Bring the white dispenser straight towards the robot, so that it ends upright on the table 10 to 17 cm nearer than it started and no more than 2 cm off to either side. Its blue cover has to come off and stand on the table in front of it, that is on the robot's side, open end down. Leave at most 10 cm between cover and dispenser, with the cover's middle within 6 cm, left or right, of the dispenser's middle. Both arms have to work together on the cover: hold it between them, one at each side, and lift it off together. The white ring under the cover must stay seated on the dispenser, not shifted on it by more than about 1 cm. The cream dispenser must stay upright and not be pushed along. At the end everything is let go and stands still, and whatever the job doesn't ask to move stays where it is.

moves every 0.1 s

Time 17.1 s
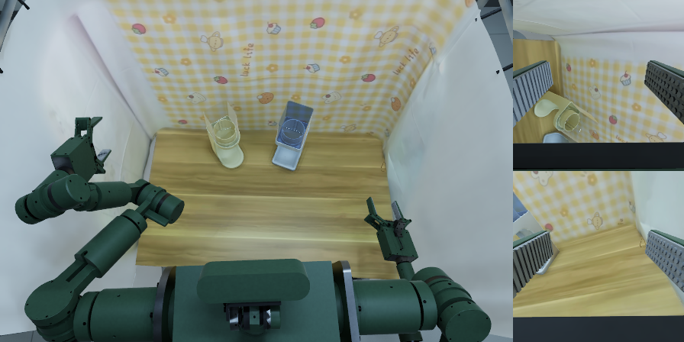C569 R606773328495534594596528495087e598726173 L394706356497563577499423563087e425713313

R496503504499501505500 L503503503500505505495
R493506508498501510500 L505506506499510510500
R495503507498501507500 L504505504499508508500
R494503506498501507500 L504504503500506507500
R492506508498501510500e515512507 L505505503500508507500e506505496
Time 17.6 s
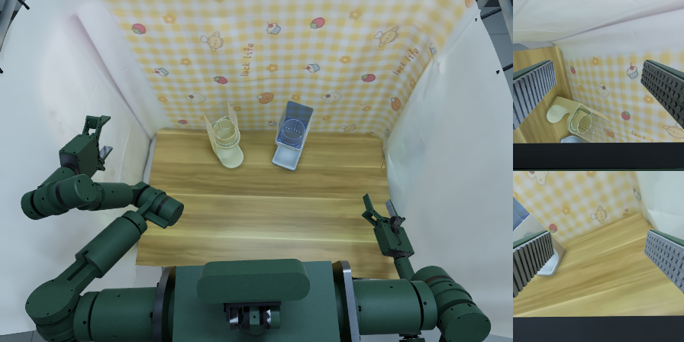C569 R602776331492537592590542491086e600731176 L396708358499564577518424563083e424717312

R492506510497501511500e517515509 L505506503499509507500e507503496
R495504507498501507500 L504504503499505505500
R495502507498501507496 L504504503499506505500
R492506508497502510500 L506505503499508507500
R492505510497502511500 L506505503500508507500
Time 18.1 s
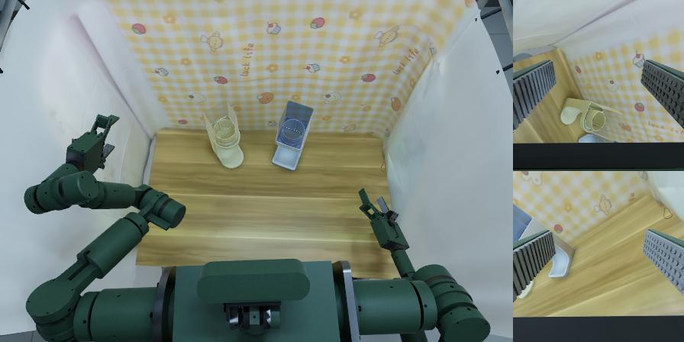C569 R598779335488541590581556485083e604738181 L398710360502565576536429560083e425719311

R495503506498501507500e508510508 L504504502500506505500
R495502507498501506500 L504504501499506505494
R492506509496502509500 L506505502499509506494e504502497
R492504510497502510500 L507505503500509507495e505502497
R495503507498501507500 L505503502500506505500
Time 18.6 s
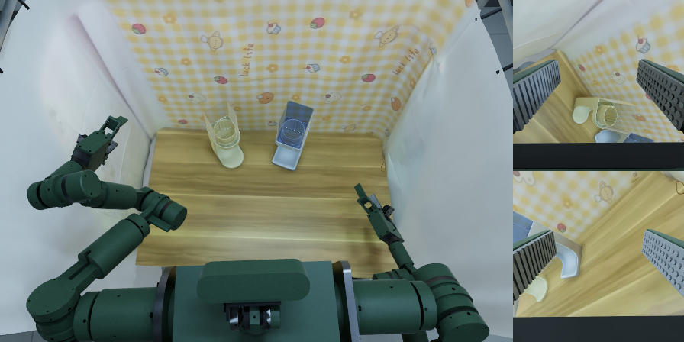C569 R595782339483545588571567479082e606746187 L401712362505566575552434555076e426720310

R495504507497502507500 L505504501499507504500
R493505509496503510500 L507505502500509506500
R492504510496502510500 L508505502500509507500
R495503507498501506500 L506504501499506504500
R495502508498502507500 L505504501500506504500
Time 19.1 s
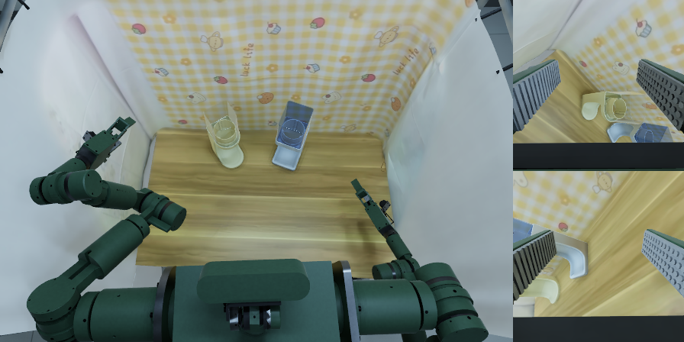C569 R591785343480548585559575472082e606752194 L405714363510568573565440547076e425722309

R493505509495503510500 L508505502500509506500
R492504511495503510500 L509506502500510506500
R495502507497502506500 L506504501500506504500
R495502507497502506500e504508512 L506504500500506504495e504501498
R493505509496502509500e504511517 L509505501500509505495
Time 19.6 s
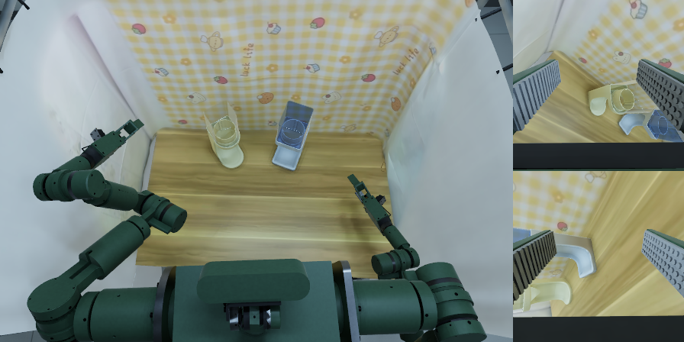C569 R588787347476552582547580463082e606758202 L408716364513569571576446537076e425724309

R493504511496502510500 L510505501500510505500
R495503508497502507500 L506503500500507504500
R495502508497502506495 L506504500500506504500
R493504509494503508495 L510505501500509505500
R493504511494503509495 L511505501500510505500
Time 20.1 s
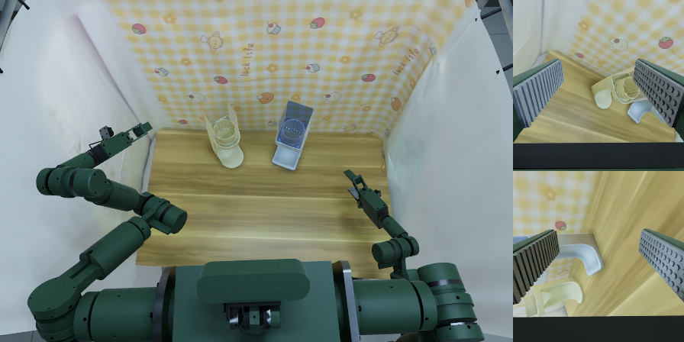C569 R583790352471556578531582452077e604764212 L414719365519570568586454523071e425725308

R495502509497502507500 L507504500501507504500
R495502508497502506500 L507504500501507504500
R493504509494503508500 L510505500500510504500
R493503511494504509500 L511506500500510504500
R495501509497502506500 L507504500501506503500
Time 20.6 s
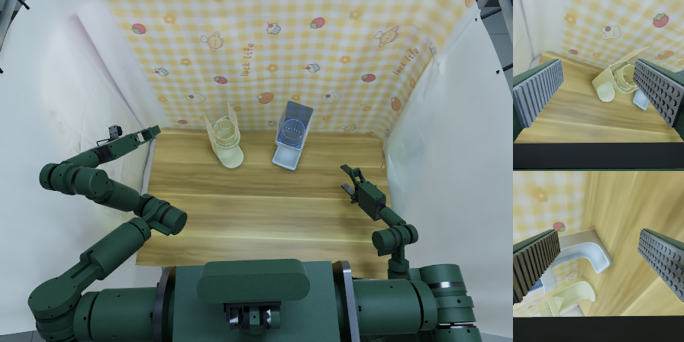C569 R580792356467559574517581443077e602768223 L419721365525571566592461508071e425727307

R494502508496502506500 L508504500501507504495
R493504510494503508500 L511505500501510505495
R493503512494503508500 L512505499501510504495
R495502508496503506500 L509504499501507503500
R495501508496503506500 L509504500501508503500
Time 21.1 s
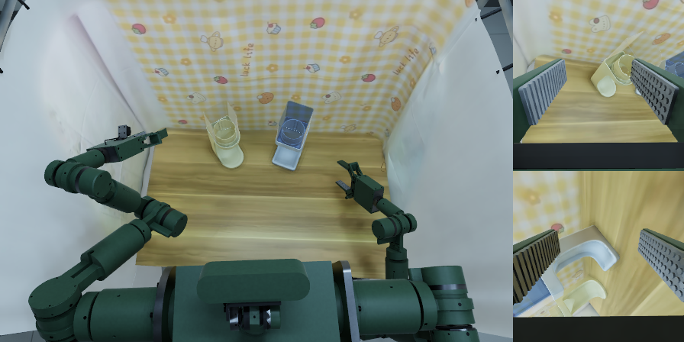C569 R576794360463562570504576435077e600770232 L425723365530572563594468493066e424729306

R493503510493503507500 L511505499501510504500e493506500
R492503512493503508500 L512505499501510504500e492507499
R495501509496502506500 L508504500501507502500
R495501509495502505500 L509504499501507503500
R493503511493503507500 L512505498501509504500
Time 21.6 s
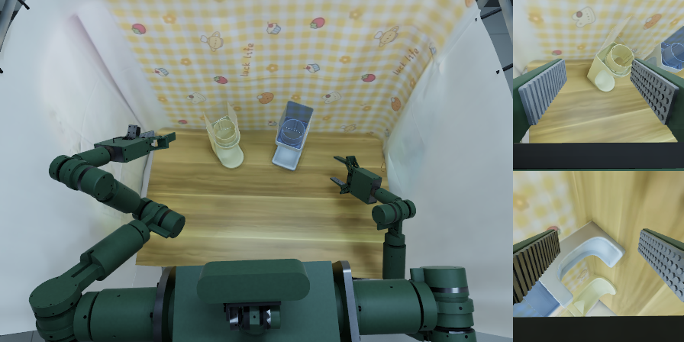C569 R572796365458565563492567426077e599771244 L431725365535573559594474476066e422731305

R493502512493504508500 L513506499502510503500
R495501509495503505500 L510505499502508502500
R494501509495502505495 L510504498501507502494
R493502511493503506495 L512504498501509503494e493505499
R493502512493503506495 L513505498502510503500e491506499
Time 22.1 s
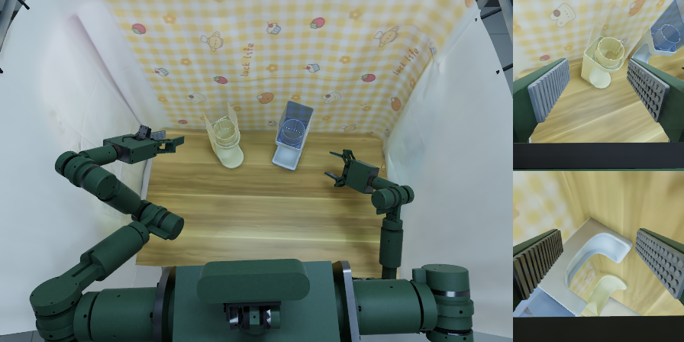C569 R569797371454568557480555419072e597770255 L438727365541573554589480460059e421734304

R494501510495502506500 L510505499502508502500
R494501510494503505500 L511505499502508502500
R494501511493503505500 L512505498502509502500
R493501512493502506500 L513505497502509503500
R494501511493503506500 L512504498502508502500
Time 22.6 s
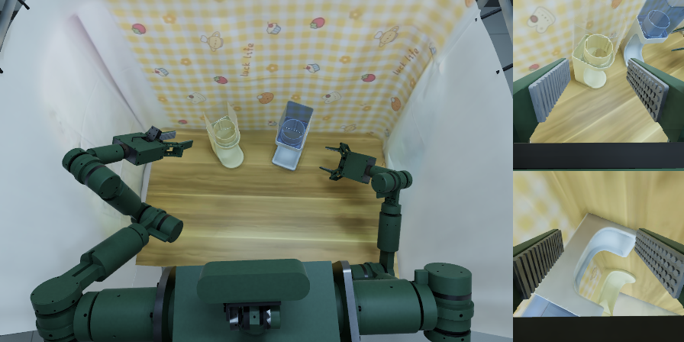C569 R565798376450570550471541414071e596768266 L445730364547573550582485445059e420736303

R494500512493503505500 L512504498502508502500
R493500512493502505500 L512505498502509502500e493505499
R493500512493502505500 L513505498502509502500e493506499
R494501512493502505500 L512505498502509502500
R497500508496501503500 L508503498501505501500
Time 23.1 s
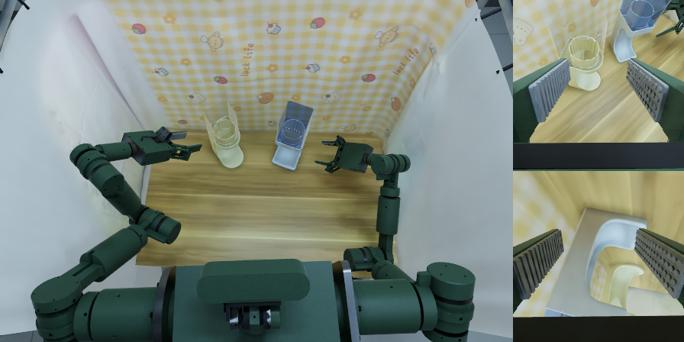C569 R561799381446572543465527410071e595764278 L452732363552573545573490432059e418738302

R497499507496501502500 L506503498501504501496
R495500509495502503500 L509503498502506501500
R495500510495501503500 L509503498502506501500
R495500509495501502500 L509503498502506500500
R496499508496501502500 L508503499502505500500
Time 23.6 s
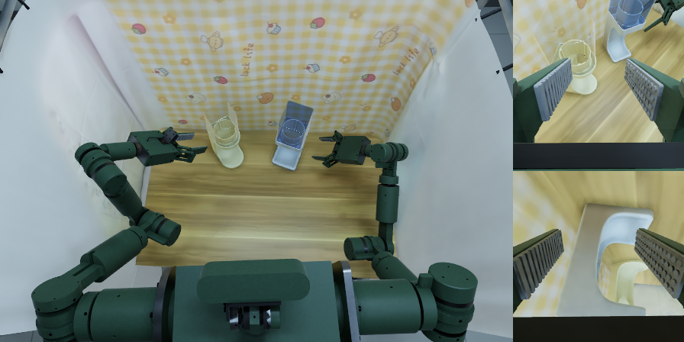C569 R558799386443573537462517409071e595761285 L456733363555572542566494425055e418740301

R496499507496501502500 L507503499501504501500
R498499506497501502500 L505502499501503501500
R498500505497500502494 L504502499501503500500
R498500505497500501494 L505502498501504500500
R498499505498500501495 L505502499501503501500
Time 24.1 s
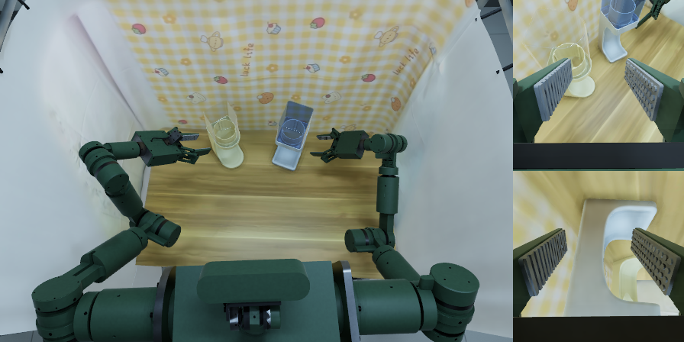C569 R557799388442574533461510409065e595758291 L459734362557572540561496421055e418741301

R498499505498500501500 L505502499501503501500
R498500504 L504502499501503500500
R498500504498500501500 L503501499
R499500503 L503501499500502500500
R499499503 L503501499501502500500
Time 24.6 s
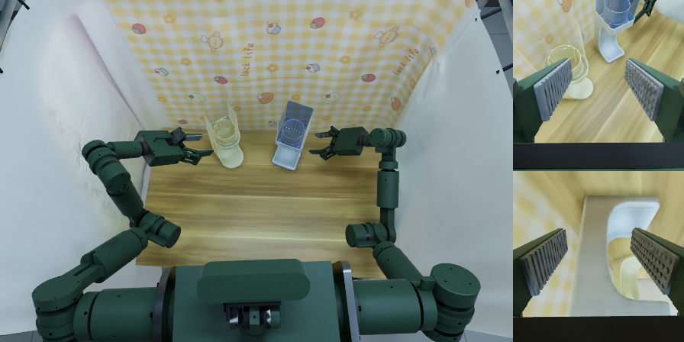C569 R556799390441574531461507408064e596755294 L462735362559571538558497418055e417741300

R499499503499500501500 L503501500501502500500
R499500503 L502502500
R499500502498500500500 L502501499500501501500
R499500502 L502501499501502501500
R499499503 L502500500
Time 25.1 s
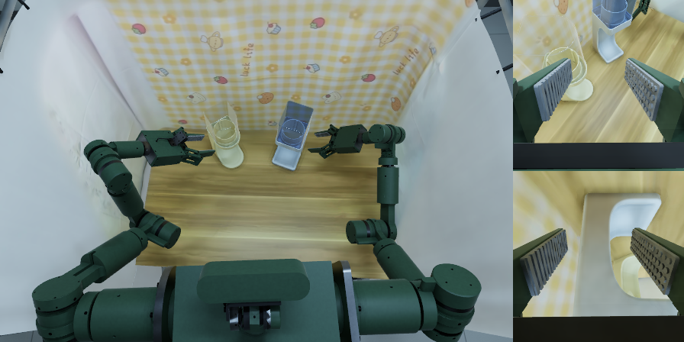C569 R555799392440575529461505408064e596754296 L463735361559571538555498417055e417741300

R499499502499500501500 L502501500
R499500502 L502501499500502500500
R500500502 L502501499
R499500502499500501500 L502501500501501500500
R499500502 L502501500
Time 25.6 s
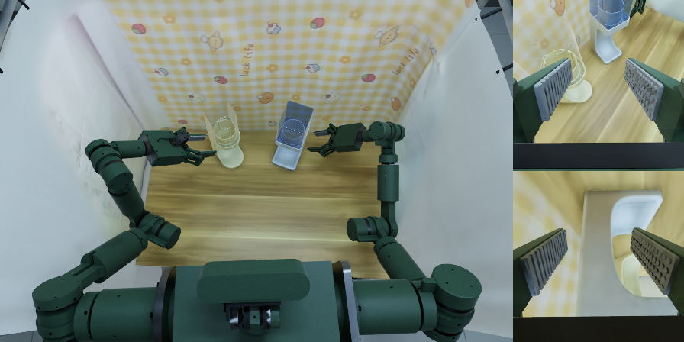C569 R554799393439574528461502408064e596752298 L464735361560571537553499415055e417742300

R500499502499500500500 L502501499500502500500
R499499502
R500500501
hold
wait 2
R497504502 L506502499502503500500
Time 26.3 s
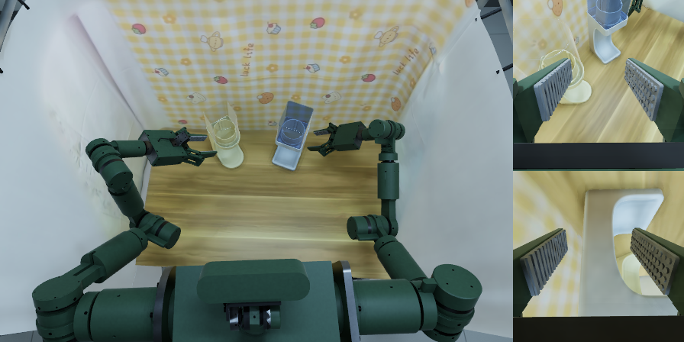C569 R554799393439575527461502408064e596751299 L465736361561571536551499414055e417742300

R494508504 L512503498503507500500
R493509504 L513504497502508501500
R493509504499501500500 L512504497502507501500
R494508504 L511503497503506500500
R496504502 L506502498501503500500
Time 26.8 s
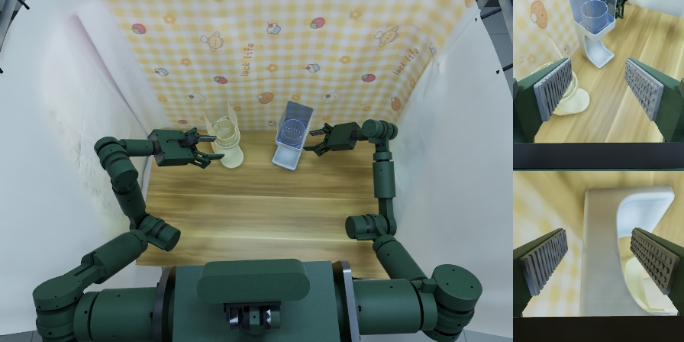C569 R551803395439575527460501408064e595751299 L471737360564570532540504409055e417743299

R497504501 L505502499501503500495
R496505502 L508502498502504500495
R495505502 L508503498501504500495
R496505502 L507502498501504500500
R496505502 L506502498502504500500
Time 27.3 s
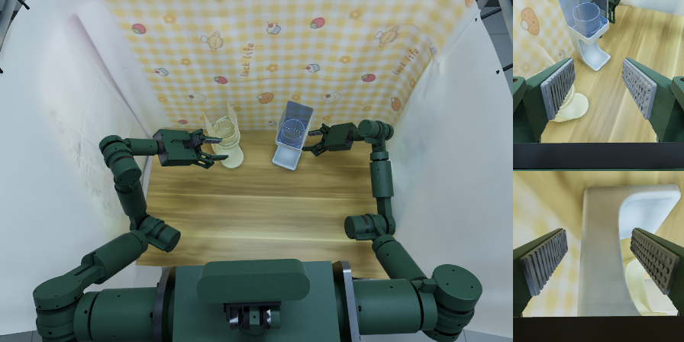C569 R549806396439575527460501408064e594751300 L475738359566569529534507406050e417744298

R496504502 L506502499502503500500
R497504501 L506502499501503500500
R498503501 L505502498501503500500
R498503501 L504501499
R498503501 L504501499500502500500
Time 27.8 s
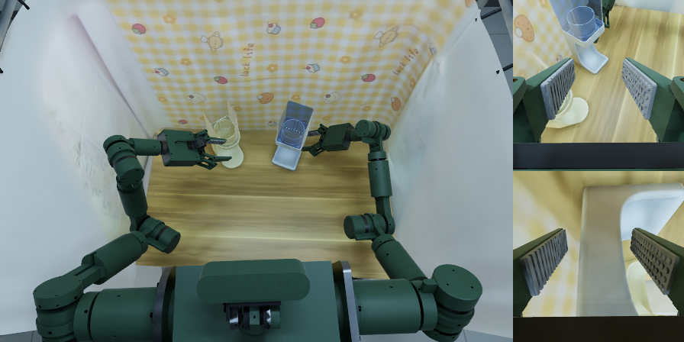C569 R547808397439575527460501408064e594750300 L478739358568568527529509405050e417744297

R498502501 L503501499
R498501501 L502501500501502500500
R498502501 L503501499
R499502501 L503501499500501499500
R499501501 L502500499500501499500
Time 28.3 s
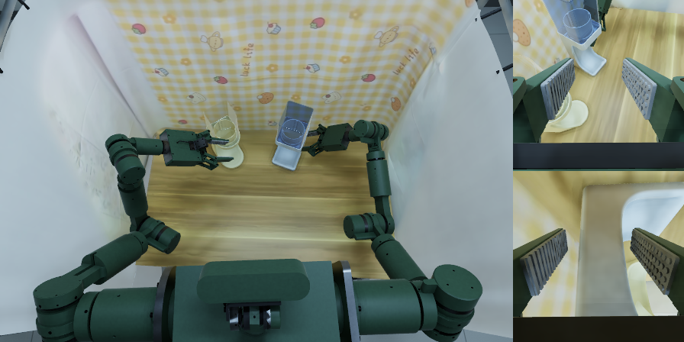C569 R546809397439575527460501408064e593750300 L480739358569568526526510404050e417745297

R499501501 L502501499501501500500
R498502500 L503501500
R498502500 L502501500500502500500
R499502501 L502500499
R499501501 L502500499501501500500
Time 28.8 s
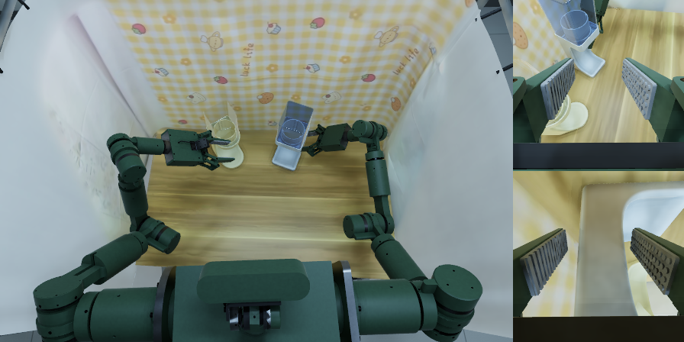C569 R545810398439575527460501408064e593750300 L481740358570568525524511403050e417745297

R499501501 L502501499
R499502501 L502501500500501500500
R499502500 L502500500
R499501500 L502500499501502500500
R499501500 L502500499
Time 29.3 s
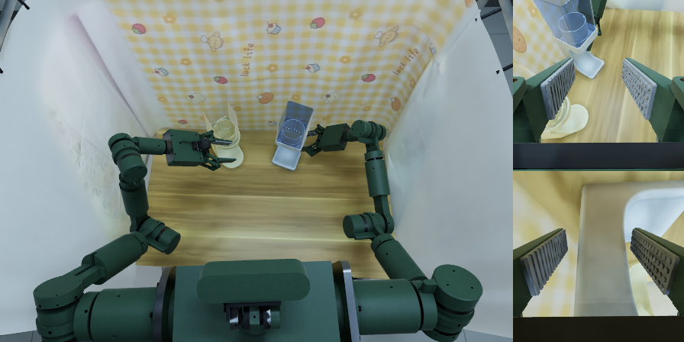C569 R545811398439575527460501408064e593750300 L482740357570567524522512403050e417745297

R499500500500500500495
R500500500500500500495
R500500500500500500495
R500500500500500500491
R500500500500500500491
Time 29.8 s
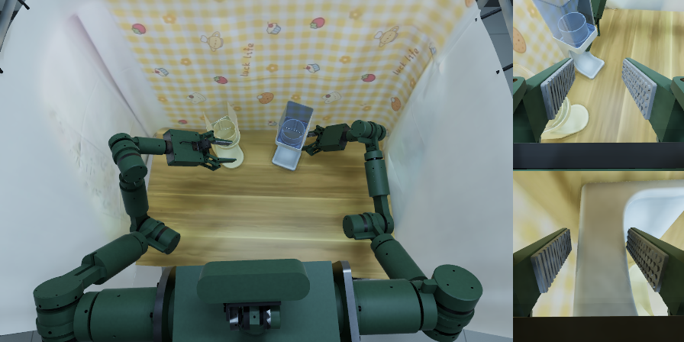C569 R545811398439575527460501408053e593750300 L482740357570567524521512403050e417745297

R500500500500500500491
R500500500500500500491
R500500500500500500491
R500500500500500500491
R500500500500500500491
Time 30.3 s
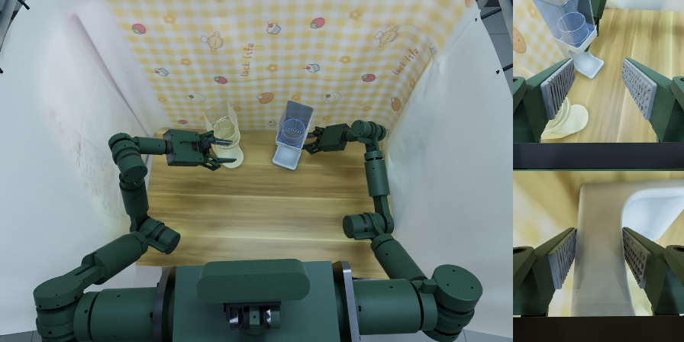C569 R545811398439575527460501408043e593750300 L482740357570567524521512403050e417745297

R500500500500500500495
R500500500500500500495
R500500500500500500495
R500500500500500500505
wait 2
R500500496 L506502499501503500500
R500500493500499500500 L511503498503506499500
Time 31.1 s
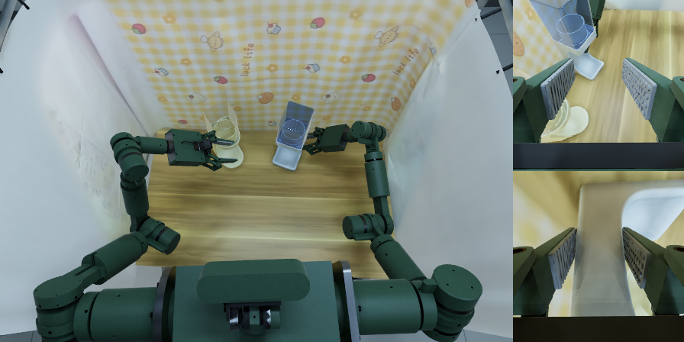C569 R545811397439575527460501408043e593750300 L484740357571567522518513403050e417745297

R500500493 L510503497502505499500
R499500491500498500500 L510504497502505500500
R499500488500497500500 L512504497503506499500
R499500487 L512504496503506499500
R499500487500498500500 L513504496503507500500
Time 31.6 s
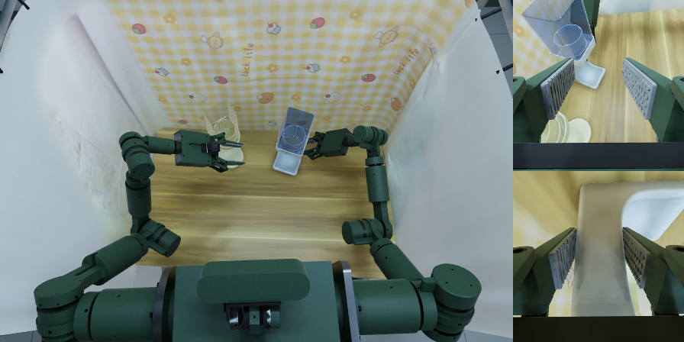C569 R545811391438575525464501407043e592753296 L490742355574565518508518402050e417746296

R499500490 L509502498502505500500
R499500491501497500500 L508503498502504499495
R499500488500496500500 L512505498503505499495
R500500488500496500500 L512505498502505499500
R499499488500496501500 L512505498502505499500
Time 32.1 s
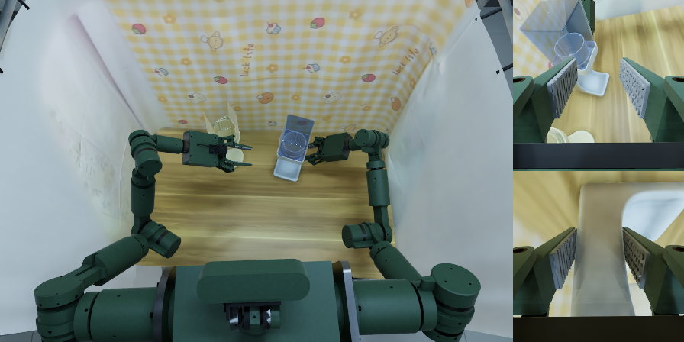C569 R545810385437575521470501405042e593755294 L497744354577563514499522403044e417747295

R499500490500497500500 L510504498502504499500
R499500492500497500500 L509506500
R499500492500497500500 L509510502
R499500492500497500500 L508511503
R499500491500497500500 L508510503
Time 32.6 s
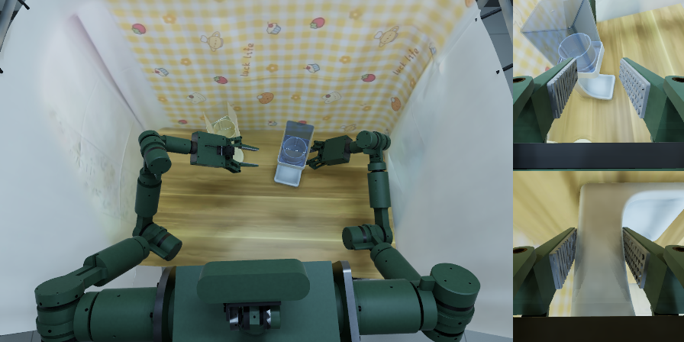C569 R544810380436575517476501403042e593756293 L502748355577562512496524403044e418748294

R499500491500497500500 L509510503
R499500491500497500500 L509510503
R499500493500497500500 L508509502
R499500493500497500500 L507509502
R499499492500496500500 L508509503
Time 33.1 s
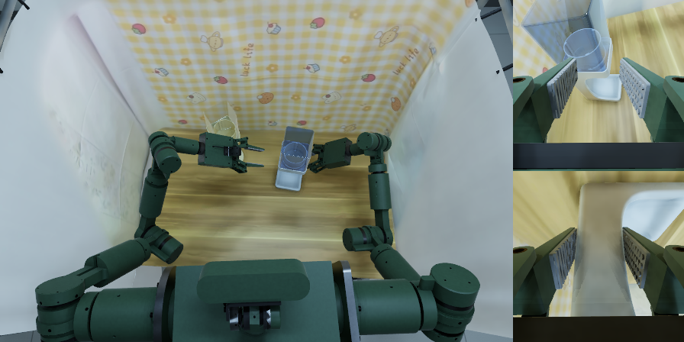C569 R544810375435575513482501402042e594757292 L506753357577562512496524403044e419749292

R499500493500497501500 L508509503
R499500494500497501500 L507508502
R499500494 L506507502
R499500495500498500500 L505507502
R499500495500498500500 L505506502
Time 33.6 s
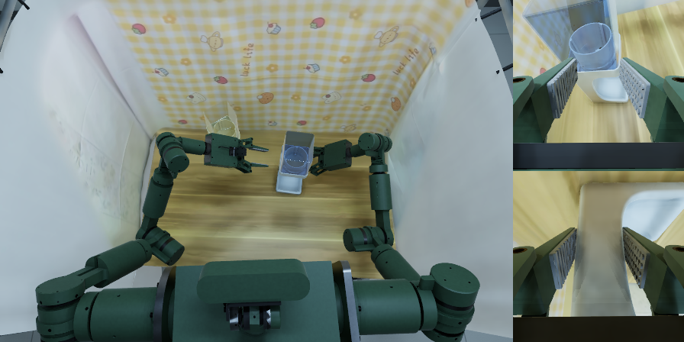C569 R544810372434574510487501401042e594757291 L510757359577562512496524403044e420749291

R499500495500498500500 L504505502e495500502
R500500495 L504505501e495500502
R500500496500498500500 L503505501
R499500498 L502503501
R499500498 L502503501
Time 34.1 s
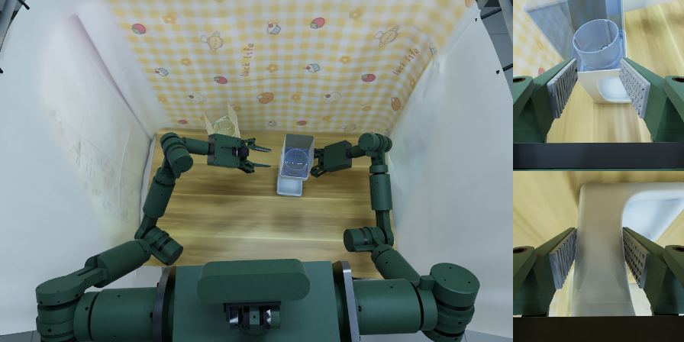C569 R543810370434574508490501401042e594757291 L512759359577562512496524403044e419749292

R500500497500499500500 L503503501
R500500497 L503503501
R499499498500499500500 L502503501
R499500498 L502503501
R500500499500499500500 L502502501
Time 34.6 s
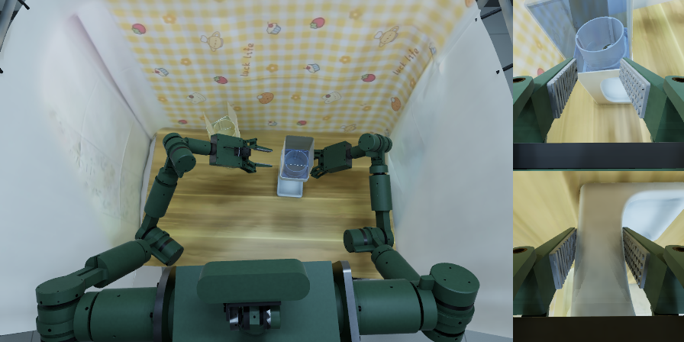C569 R543810369434575507491501400042e594757291 L513761360577562512496523403044e420750292

R500500499 L501502500
R500500498500499500500 L501502500
R499500498 L501502501
L502502501e496499503
R500500499500499500500 L502501500e495500503
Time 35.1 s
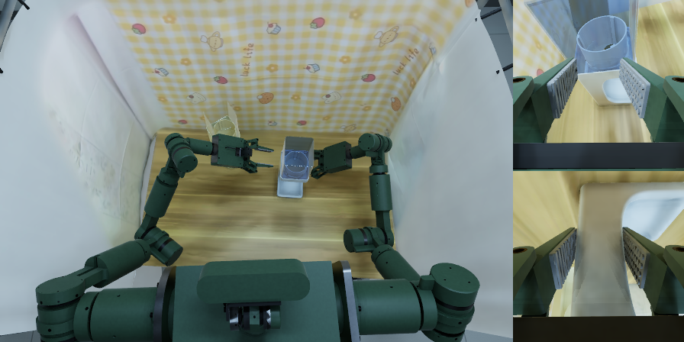C569 R543810368434575506493501400042e594757291 L514762360577562512496524403044e419750292

R500500498 L501502500
L501502501
R499500498500499500500 L501502501
R499500498 L501502501
R500500499 L501502501
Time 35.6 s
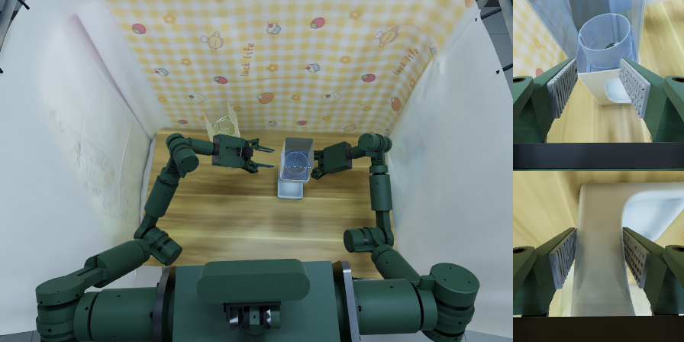C569 R543810368434575505494501400042e594757291 L514763361577562512496523403044e419750292

R500500499
hold
hold
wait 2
R500500499500499500522
R500500499500499500522
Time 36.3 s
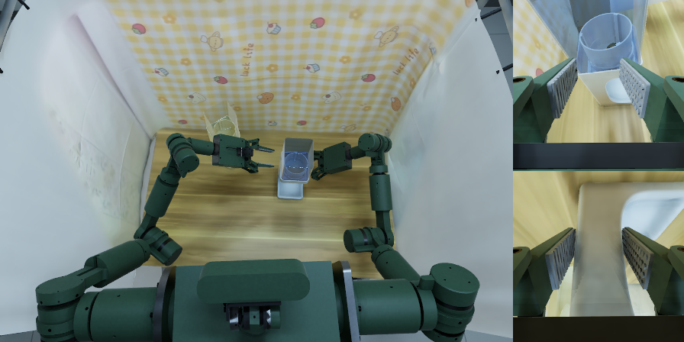C569 R543810367433574504495501400053e594757291 L515763361577562512496524403044e419750292

R500499500500500500518
hold
hold
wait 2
R505497500502500500500
R511494500503500500500
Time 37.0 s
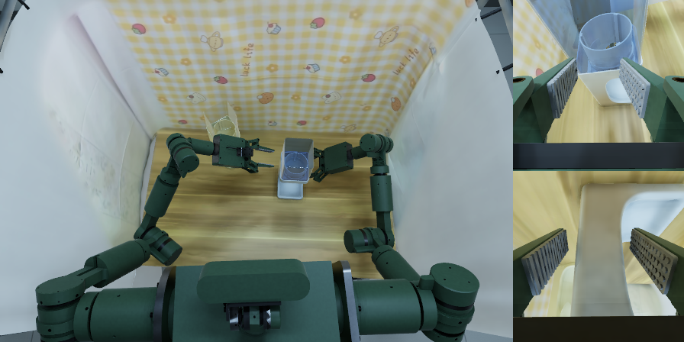C569 R545809367433574506495503400063e595758290 L515763361577562512496524403044e419750292

R512494499504500500500
R512494499504500499500
R507497499
R505495499502500500500
R507490498503500500500
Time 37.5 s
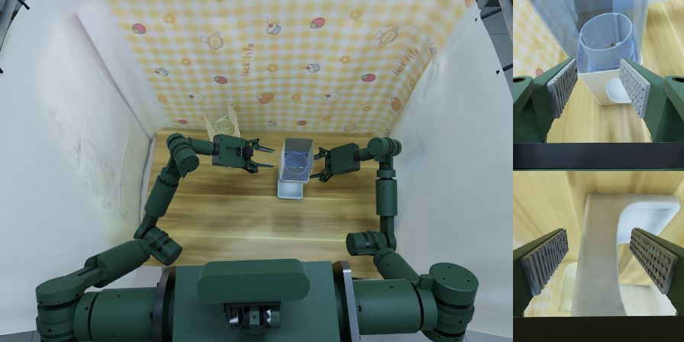C569 R549806367434574510495509401063e597759288 L515763361577562512496524403044e419750292

R508489498503500500500
R508489499504500500500
R508489499504500500500
R508489498503500500500
R506492498502500500500
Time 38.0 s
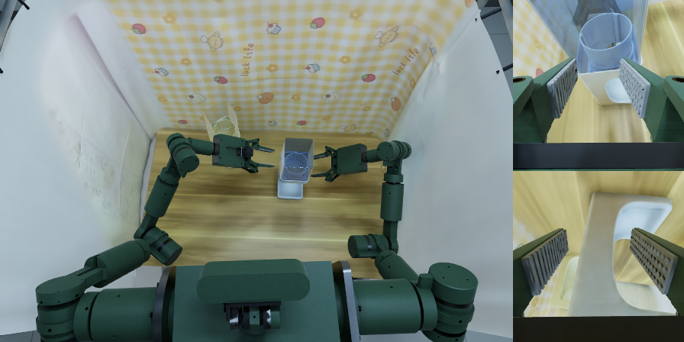C569 R554800366434574514495515401063e598761286 L515763361577562512496524403044e419750292

R502491498502500500494
R500488498502500499494
R500487497502500499495
R500487497
R500486497502500500500
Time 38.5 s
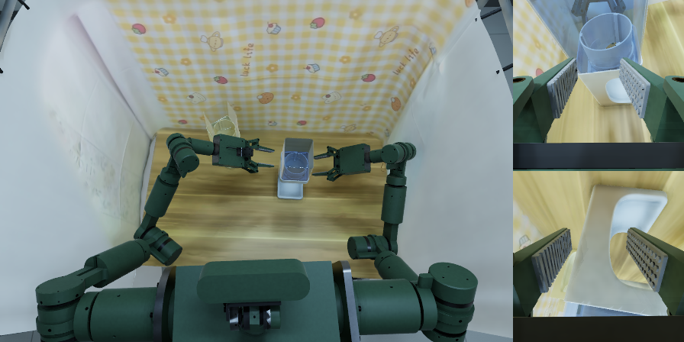C569 R554794365434574517495518402056e598761285 L515763361577562512496524403044e419750292

R499486498
R499489498502500500500
R500488498502500500496
R500487497502500500500
R499486498
